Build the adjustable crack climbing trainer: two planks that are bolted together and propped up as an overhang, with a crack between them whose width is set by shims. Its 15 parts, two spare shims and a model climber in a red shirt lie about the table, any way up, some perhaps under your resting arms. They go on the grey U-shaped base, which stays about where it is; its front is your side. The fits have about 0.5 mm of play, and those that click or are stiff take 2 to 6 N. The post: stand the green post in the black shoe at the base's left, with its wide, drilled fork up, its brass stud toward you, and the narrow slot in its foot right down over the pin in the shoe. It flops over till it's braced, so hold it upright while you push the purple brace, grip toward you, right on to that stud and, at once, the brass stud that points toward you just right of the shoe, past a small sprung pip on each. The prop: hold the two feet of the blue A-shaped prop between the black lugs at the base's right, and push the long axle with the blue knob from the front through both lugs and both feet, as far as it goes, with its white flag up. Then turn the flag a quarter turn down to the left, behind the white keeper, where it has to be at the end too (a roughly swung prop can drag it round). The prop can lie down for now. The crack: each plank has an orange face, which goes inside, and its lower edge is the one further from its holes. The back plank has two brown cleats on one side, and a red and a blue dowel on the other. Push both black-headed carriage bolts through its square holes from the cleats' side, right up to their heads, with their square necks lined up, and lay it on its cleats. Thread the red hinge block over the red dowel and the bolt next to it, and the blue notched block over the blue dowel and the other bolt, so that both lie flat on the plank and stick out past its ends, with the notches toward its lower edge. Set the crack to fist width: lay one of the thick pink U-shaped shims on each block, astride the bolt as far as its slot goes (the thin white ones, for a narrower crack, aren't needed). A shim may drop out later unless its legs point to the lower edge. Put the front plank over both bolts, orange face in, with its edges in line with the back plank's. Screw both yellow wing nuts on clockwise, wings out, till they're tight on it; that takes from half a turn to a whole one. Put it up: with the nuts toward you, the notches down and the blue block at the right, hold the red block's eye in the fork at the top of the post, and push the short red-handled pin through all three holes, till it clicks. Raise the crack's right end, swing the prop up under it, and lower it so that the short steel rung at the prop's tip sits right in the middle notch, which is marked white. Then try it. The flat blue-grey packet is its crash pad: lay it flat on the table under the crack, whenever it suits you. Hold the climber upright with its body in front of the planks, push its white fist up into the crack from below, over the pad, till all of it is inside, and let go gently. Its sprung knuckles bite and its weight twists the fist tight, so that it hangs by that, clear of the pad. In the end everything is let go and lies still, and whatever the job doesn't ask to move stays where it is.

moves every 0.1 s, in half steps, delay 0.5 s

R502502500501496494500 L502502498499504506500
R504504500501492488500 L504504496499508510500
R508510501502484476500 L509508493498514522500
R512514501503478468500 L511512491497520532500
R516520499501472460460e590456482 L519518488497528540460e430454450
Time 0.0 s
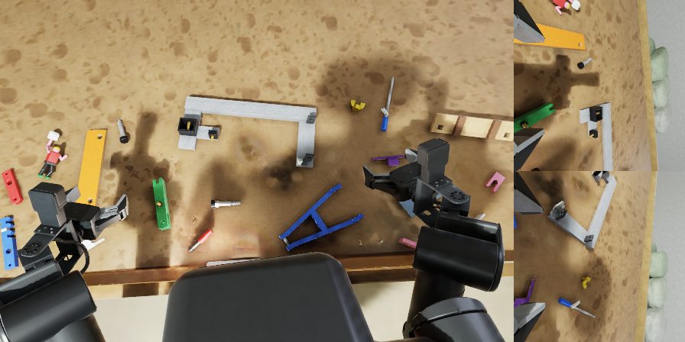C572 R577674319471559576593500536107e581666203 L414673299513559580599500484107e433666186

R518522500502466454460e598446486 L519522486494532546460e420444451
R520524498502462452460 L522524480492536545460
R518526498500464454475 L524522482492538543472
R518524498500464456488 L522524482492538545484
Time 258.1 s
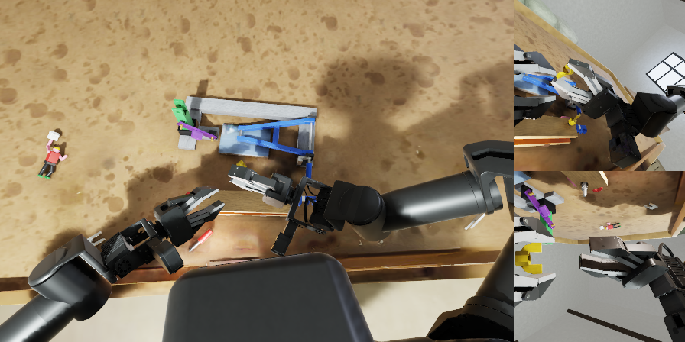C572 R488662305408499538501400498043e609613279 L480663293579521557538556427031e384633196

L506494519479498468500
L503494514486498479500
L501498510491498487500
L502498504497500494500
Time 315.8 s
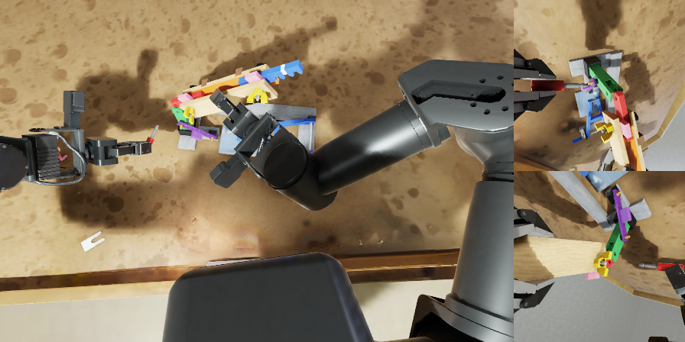C572 R483654347449539577446416506056e574585297 L433677327568565534573443463016e379616234

R500514500
R502514500
R502514500
R500510500
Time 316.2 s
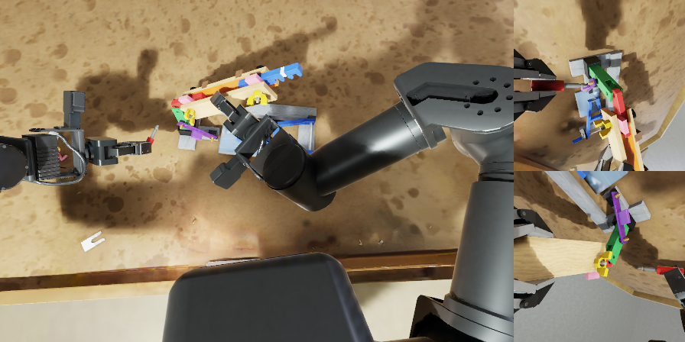C572 R483657347449539577446416506056e574587298 L433677327568565534573443463016e379616234

R500506500
hold
hold
L510500503496496498490
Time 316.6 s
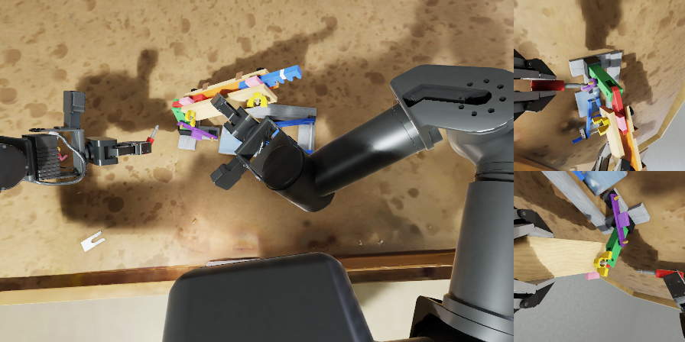C572 R483658347449539577446416506056e573588298 L433677327568565534573443463016e379616234

L519500508494490497490
L541500516491482491490
L556500521485474487490
L559502519485474487490
L553502519487476487490
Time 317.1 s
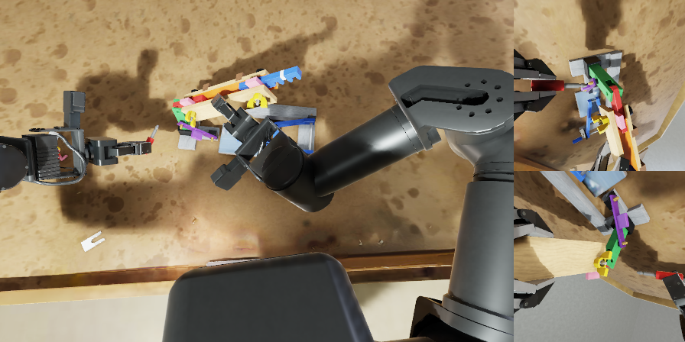C572 R483659347449539577446416506056e573588298 L434677327568565534573442464016e379616234

L539502511491484489490
L528504506495492494490
L512502505
L506500501
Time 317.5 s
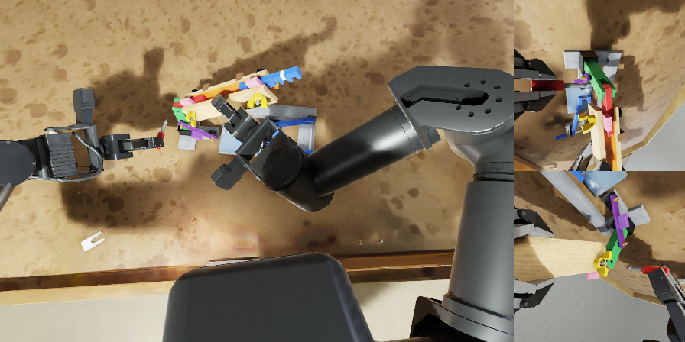C572 R483659347449539577446416506056e573588298 L443676331566564540573434483016e380619236

hold
hold
hold
hold
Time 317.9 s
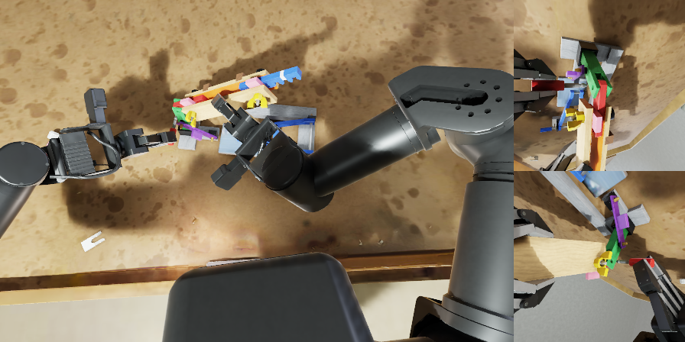C572 R483659347449539577446416506056e573588298 L449677333566562542571430492016e382622237

L501498506500496500490
L503498508
L505498508498496500490
L503498510
L503498512
L501500510
L501502508
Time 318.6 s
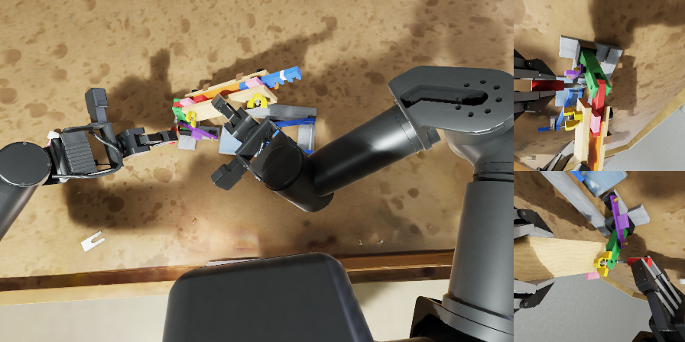C572 R483659347449539577446416506056e573588298 L449677333565562543571430494016e382623237

L501502508
L503500508502500500490
L501500508
L501500508
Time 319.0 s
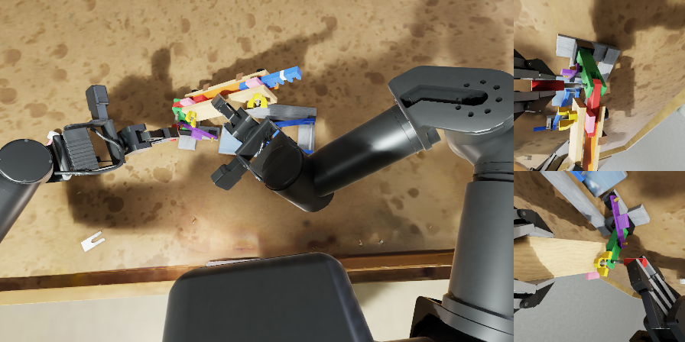C572 R483659347449539577446416506056e573588298 L450676336565562544571430496016e383623238

L501500510
L501500510
L503498510
L503498510
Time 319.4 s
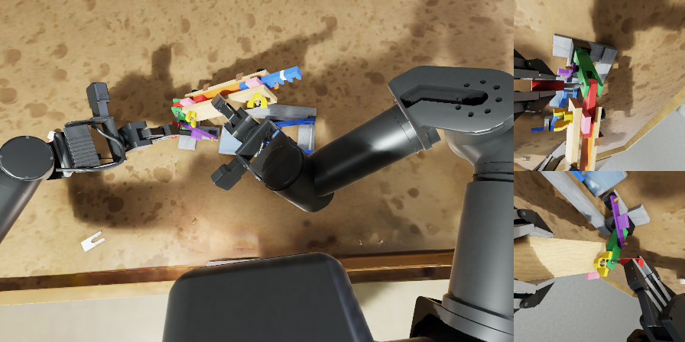C572 R483659347449539577446416506056e573588298 L450676337564562545571430495016e384624240

L501500510
L501500510
L501500510
L501500508
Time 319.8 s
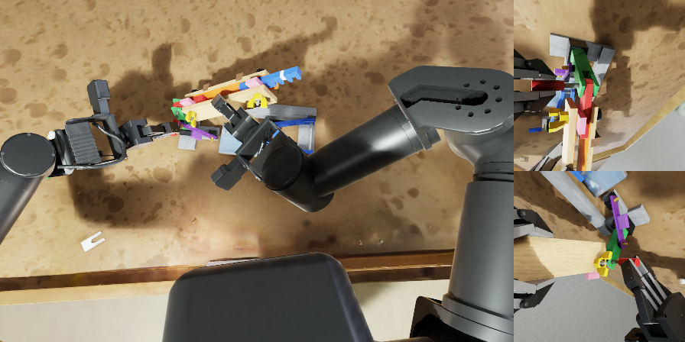C572 R483659347449539577446416506056e573588298 L450676339564562545571430495016e384624241

L501500508
L503500510
L503500510
L501498510
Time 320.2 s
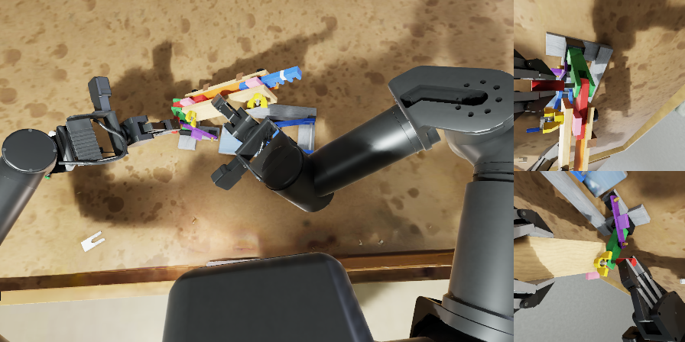C572 R483659347449539577446416506056e573588298 L450676341564562545571430495016e385624243

L501498510
L501500512
L503500512
L503500512
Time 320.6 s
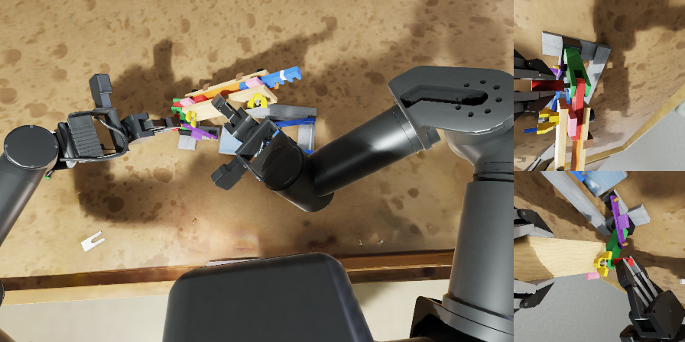C572 R483659347449539577446416506056e573588298 L450676343564562545571430495016e386625245

L501500510
L500500500
L500500500
hold
